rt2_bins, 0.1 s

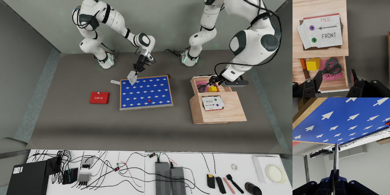R 316 -97 265, 83 -45 -34, 52 83 20, 6. L 503 504 397, 0 0 -100, 0 -100 0, 59. Camera 833 38 1054, -33 -4 -94, 0 100 -4

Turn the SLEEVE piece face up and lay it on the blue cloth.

0 132 132 130 147 121 114 254 128 128 128 128 128 128 87
